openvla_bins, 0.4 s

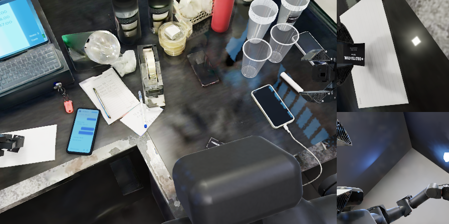R 295 -70 731, -89 6 -46, -1 99 14, 68. L -456 83 1012, 9 -1 100, -98 -15 9, 32. Camera 981, 0 -48 -88

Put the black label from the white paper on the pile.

128 128 128 128 128 128 160 173 122 116 130 139 149 63
